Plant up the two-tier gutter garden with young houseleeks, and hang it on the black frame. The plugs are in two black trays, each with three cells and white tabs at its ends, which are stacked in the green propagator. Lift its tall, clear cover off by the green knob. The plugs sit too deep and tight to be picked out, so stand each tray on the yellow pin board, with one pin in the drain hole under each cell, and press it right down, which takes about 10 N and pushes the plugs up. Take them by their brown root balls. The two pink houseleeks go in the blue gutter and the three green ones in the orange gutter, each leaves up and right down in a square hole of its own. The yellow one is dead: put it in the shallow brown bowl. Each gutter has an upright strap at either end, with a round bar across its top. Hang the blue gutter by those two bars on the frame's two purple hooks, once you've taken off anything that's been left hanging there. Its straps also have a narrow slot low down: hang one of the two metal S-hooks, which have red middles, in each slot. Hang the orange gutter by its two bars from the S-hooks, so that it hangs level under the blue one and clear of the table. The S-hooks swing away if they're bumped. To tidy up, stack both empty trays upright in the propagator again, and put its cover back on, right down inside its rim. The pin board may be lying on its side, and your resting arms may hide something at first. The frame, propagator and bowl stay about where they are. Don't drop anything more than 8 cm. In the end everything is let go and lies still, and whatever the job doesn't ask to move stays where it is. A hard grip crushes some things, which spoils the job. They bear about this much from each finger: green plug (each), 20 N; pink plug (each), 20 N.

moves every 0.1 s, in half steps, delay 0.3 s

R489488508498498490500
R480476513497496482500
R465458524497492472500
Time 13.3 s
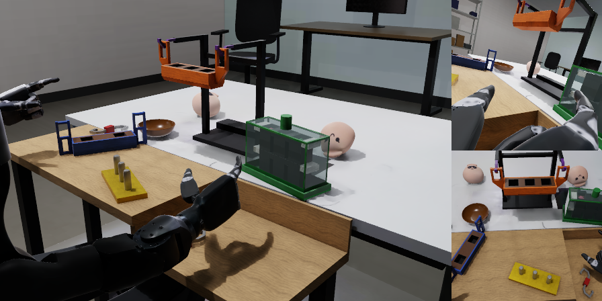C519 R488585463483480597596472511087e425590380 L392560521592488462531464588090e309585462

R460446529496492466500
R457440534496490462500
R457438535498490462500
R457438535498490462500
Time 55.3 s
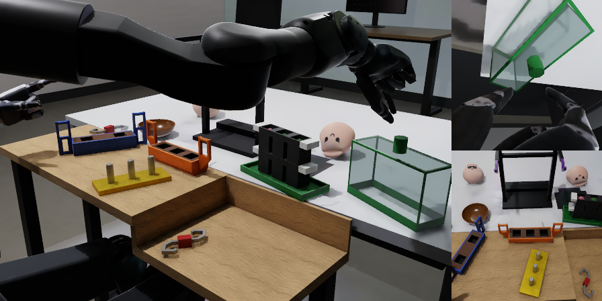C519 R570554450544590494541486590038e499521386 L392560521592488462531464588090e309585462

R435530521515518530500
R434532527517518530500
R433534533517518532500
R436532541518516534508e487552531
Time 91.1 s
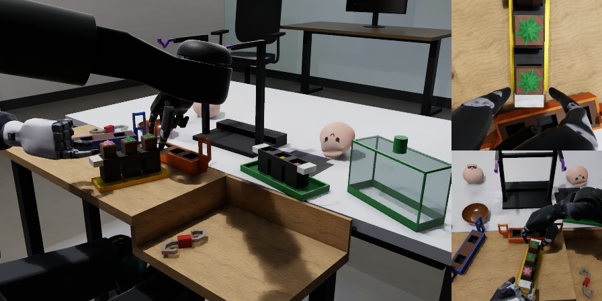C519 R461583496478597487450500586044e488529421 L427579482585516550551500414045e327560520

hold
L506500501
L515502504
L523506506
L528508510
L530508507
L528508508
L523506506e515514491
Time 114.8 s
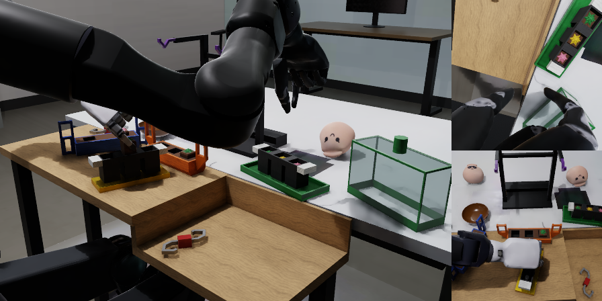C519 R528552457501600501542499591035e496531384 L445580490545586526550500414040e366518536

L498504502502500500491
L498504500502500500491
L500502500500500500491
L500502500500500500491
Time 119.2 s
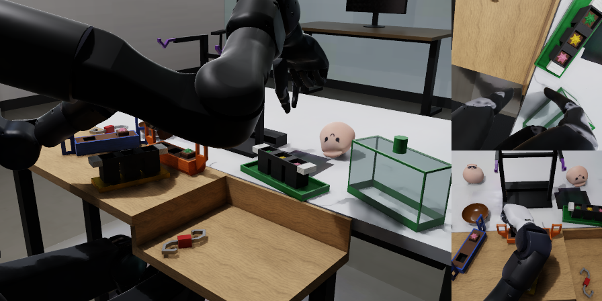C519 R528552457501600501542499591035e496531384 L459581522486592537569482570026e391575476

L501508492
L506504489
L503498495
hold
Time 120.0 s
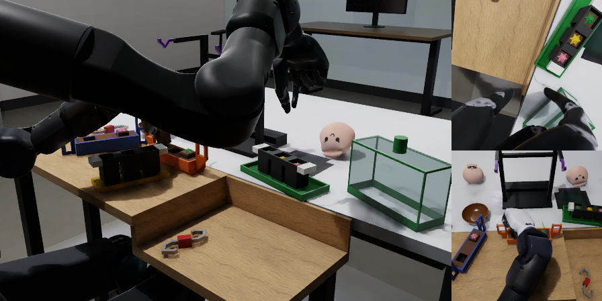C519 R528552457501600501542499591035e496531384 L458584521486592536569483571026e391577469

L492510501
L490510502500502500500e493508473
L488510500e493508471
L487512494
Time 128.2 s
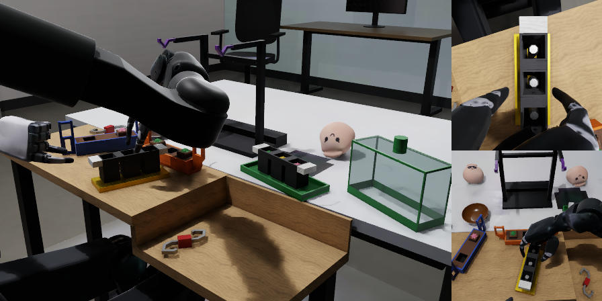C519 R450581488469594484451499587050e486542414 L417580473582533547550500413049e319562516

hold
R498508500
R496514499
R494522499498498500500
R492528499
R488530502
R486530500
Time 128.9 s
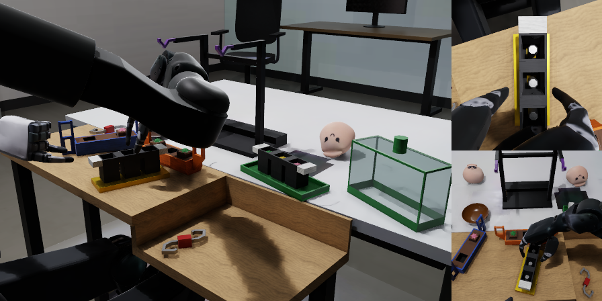C519 R449582488469594484451498587050e486542414 L417579473582533547550500414049e319562516

R488526500
R490522500
R494514499500498500494
R496508499500498500494
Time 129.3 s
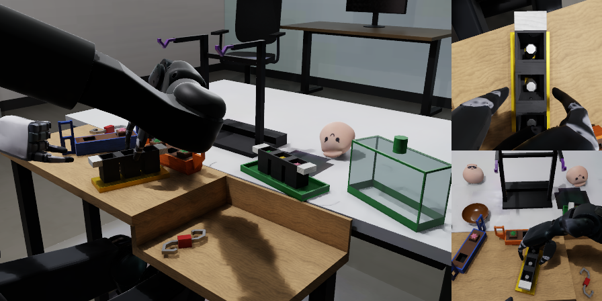C519 R448586488470594484450499587050e485544414 L417579473582533547550500414049e319562516

R498506498
R498506500
R498506498
R498504498
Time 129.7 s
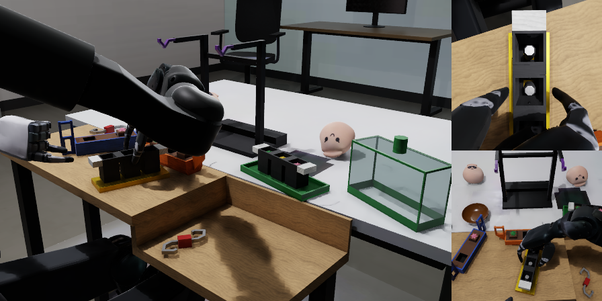C519 R447588489469594483450499587050e484545415 L417579473582533547550500414049e319562516

R498504498500500500460
R498502500500500500460
R500502500500500500470
R500502500500500500470
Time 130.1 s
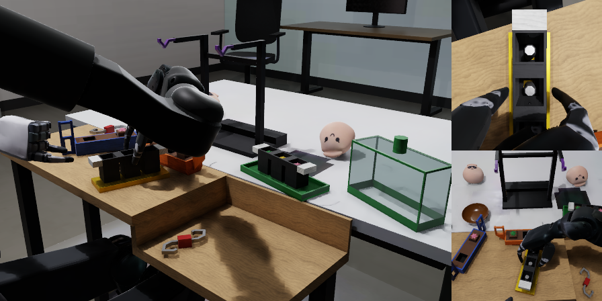C519 R447588488469594483450499587042e484545415 L417579473582533547550500414049e319562516

R500500500500500500470
R500494500
R502488502
R505478503
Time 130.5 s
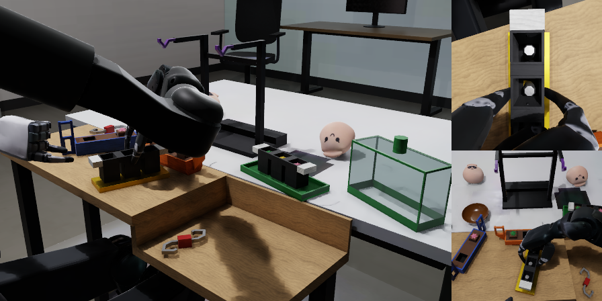C519 R447588489469594484450499587035e484545415 L417579473582533547550500414049e319562516

R505470503
R503456504
R503446506
R505442505
R507442505
R507448505
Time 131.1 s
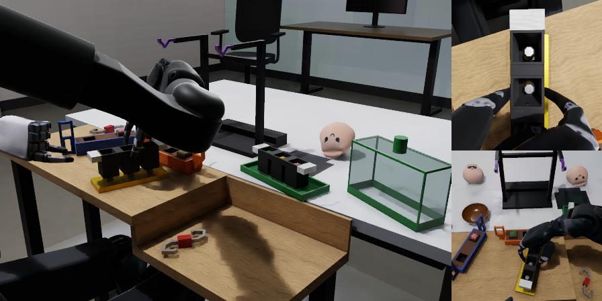C519 R447584488469593482450500587035e485544415 L417579473582533547550500414049e319562516

R507456505
R505472503
R505484503
R502490502
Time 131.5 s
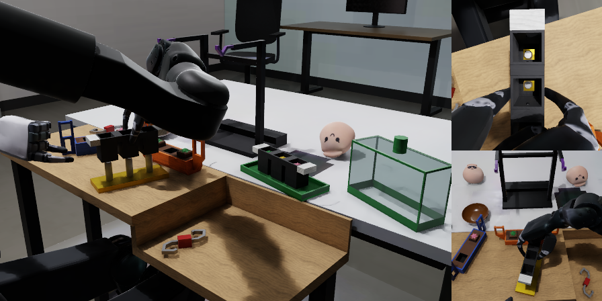C519 R447576489469593482450499586035e486539416 L417579473582533547550500414049e319562516

R502490502e506484501
R502490502e506484501
R507488503
R505492503
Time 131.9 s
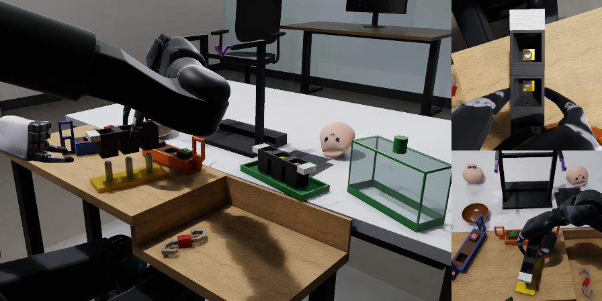C519 R447574489469594483450499586035e487538417 L417579473582533547550500414049e319562516

hold
hold
hold
hold
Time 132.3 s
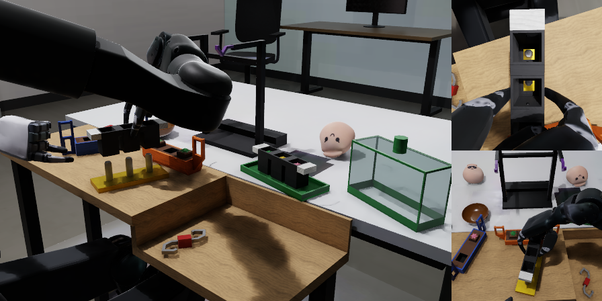C519 R448573489470594483450500587035e487536417 L417579473582533547550500414049e319562516

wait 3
R521504482498506500490
R543506465498512498490
R561510451498516498490
R566516446496518499490
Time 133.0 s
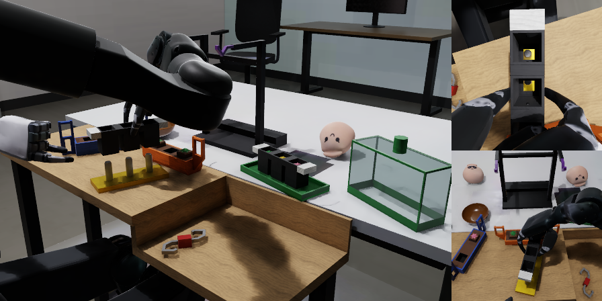C519 R448573489469594483450499587035e488536415 L417579473582533547550500414049e319562516

R567518442494520501490
R544512460496514501490
R549516464498514500490
R554518461498518500490
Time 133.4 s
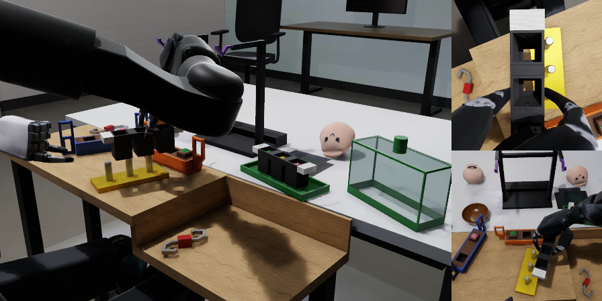C519 R458574481469594485458501591035e491535406 L417579473582533547550500414049e319562516

R565522451498520500490
R548518462498514498490
R549522466498516500490
R557526466500520500490
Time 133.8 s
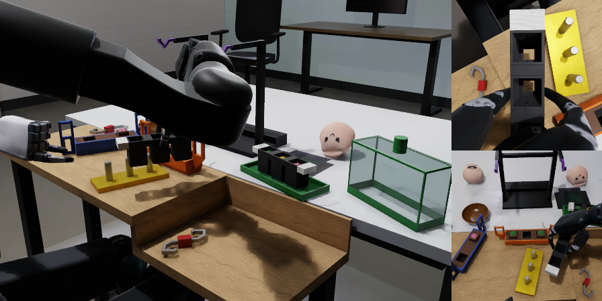C519 R467575475467594488468501595035e494536397 L417579473582533547550500414049e319562516

R566532461500522500490
R549528467498516498490
R549528467498516498490
R556530468500520500490
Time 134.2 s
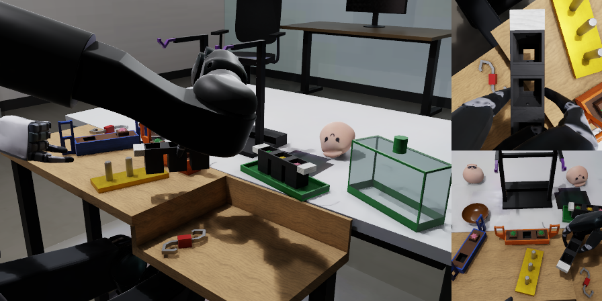C519 R476578469465593492479500598035e494536388 L417579473582533547550500414049e319562516

R566538461500524500490
R547532466498516500490
R543534465498514498490
R549536464500516498490
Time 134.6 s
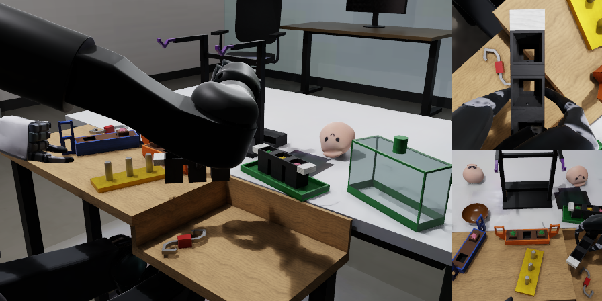C519 R487582464465594498492499600035e494537381 L417579473582533547550500414049e319562516

R556544456498520498490
R538536463496514501490
R534536462498512500490
R542538461500514500490
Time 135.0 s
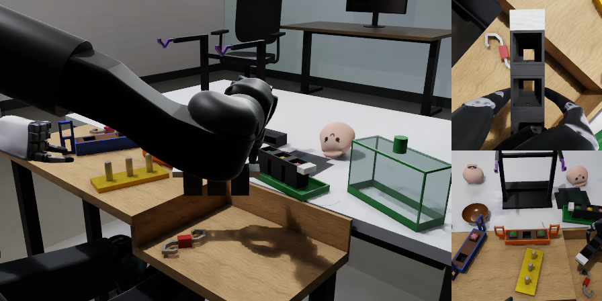C519 R496588459465594502503499600035e493538376 L417579473582533547550500414049e319562516

R553548451498518498490
R536538462496514499490
R527536467496512501490
R526536473498510500490
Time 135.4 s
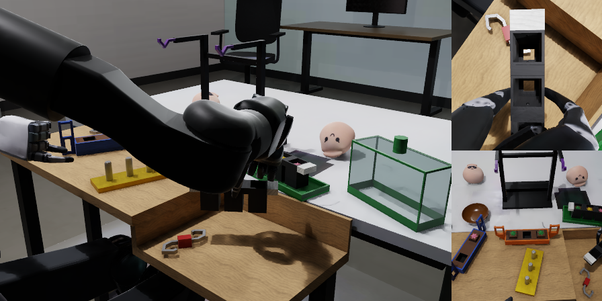C519 R504594453466594506513499599035e492540371 L417579473582533547550500414049e319562516

R528538473498510500490
R518534475498508500490
R508522485
R503522491
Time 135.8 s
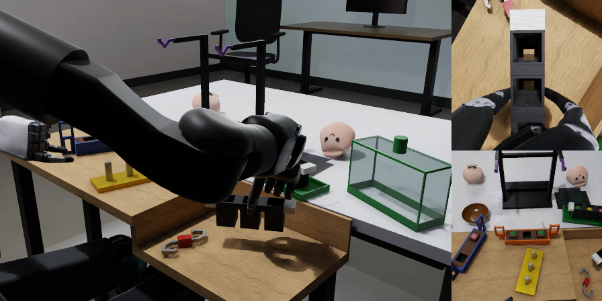C519 R511599447467594508522500597035e491541368 L417579473582533547550500414049e319562516

R501524494
R501524494498500500490
R497522494
R497522496500500500490
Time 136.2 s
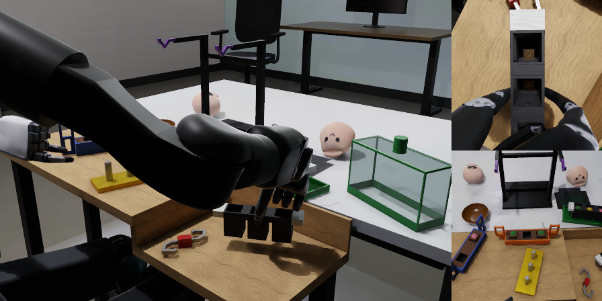C519 R514603444467594509525500597035e490543368 L417579473582533547550500414049e319562516

R497518496
R493518497
R493520497
R493516497
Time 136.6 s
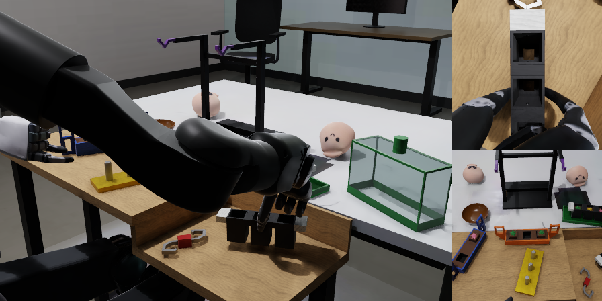C519 R515606444468594509527500596035e489544368 L417579473582533547550500414049e319562516

R493512497
R494508499
R494506499
R494506499
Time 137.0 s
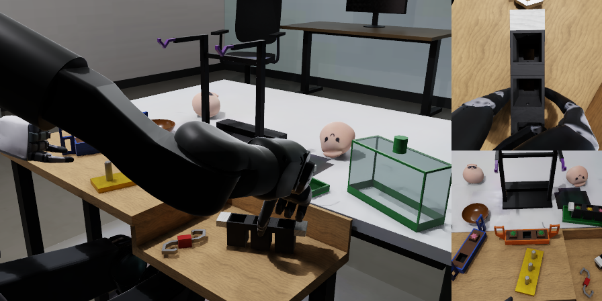C519 R515607444468594509527500596035e489545369 L417579473582533547550500414049e319562516

R495506497
R496504499
R496504499
hold
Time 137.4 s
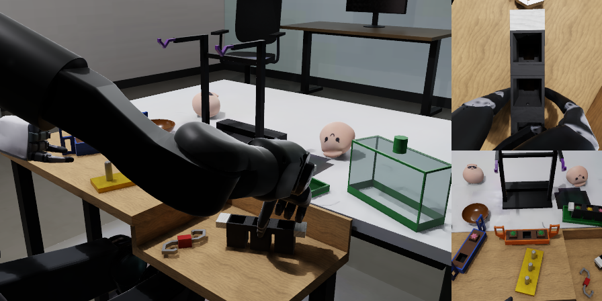C519 R515608444468594509527500596035e489545369 L417579473582533547550500414049e319562516

hold
hold
hold
R502498500500500500520
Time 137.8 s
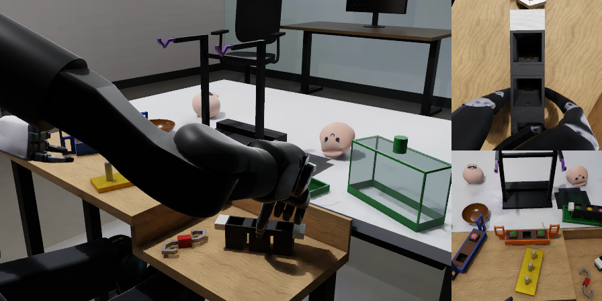C519 R514609443467594509526500597035e489545369 L417579473582533547550500414050e319562516

R502500500500500500520
R500498500500500500516
R500498500500500500505
hold
hold
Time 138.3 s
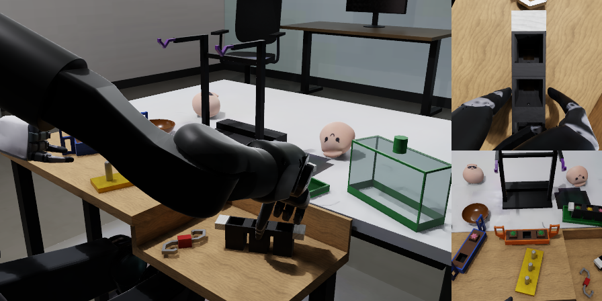C519 R514609443467594509526500597043e489545369 L417579473582533547550500414050e319562516

hold
R501484496
R505470491
R513446494499506496500
R522428498497512492500
R527410518498520486500
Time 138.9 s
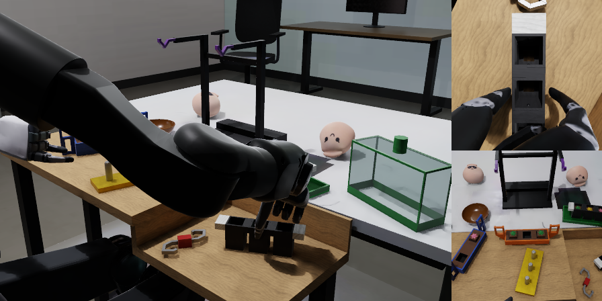C519 R514607443467594509526500597044e489545368 L417579473582533547550500414050e319562516

R534400533497526480500
R533402553496528478500
R536406569497530480500
R533426580500528486505
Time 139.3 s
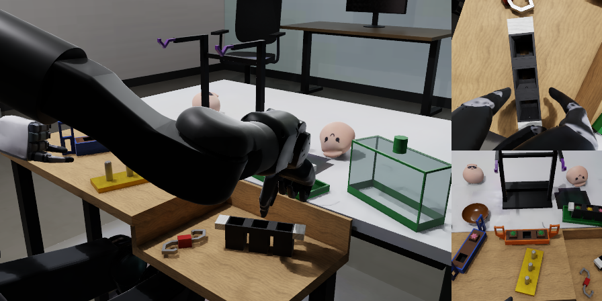C519 R517595444473596510537501593044e491539366 L417579473582533547550500414050e319562516

R527444587502526489505
R502478571504518499500e459602604
R475526571504520513505e448594612
R484540561498522512505
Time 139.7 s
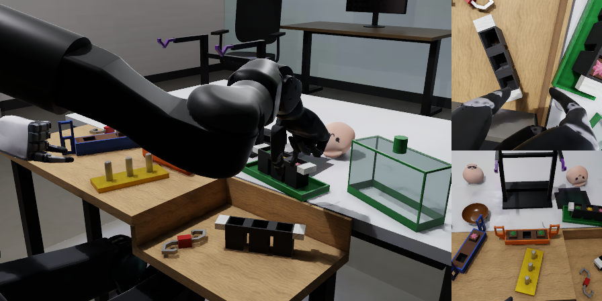C519 R528577453491599510558497581045e493538375 L417579473582533547550500414050e319562516

R485524559504518510500
R489514555503514508506e464530579
R497510545503514506506
R497510541503510504500
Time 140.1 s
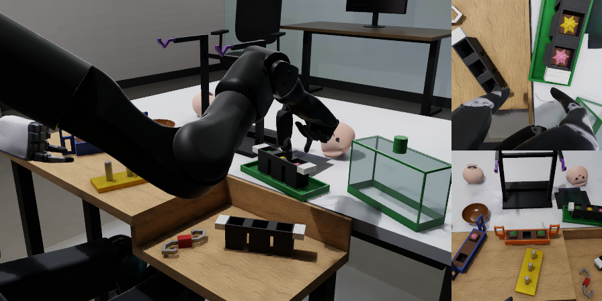C519 R531577461492599512572497570047e486552393 L417579473582533547550500414050e319562516

R498506535502510502500
R500500524502508502500
R498504523502504502500
R501506518502504502500e478508536
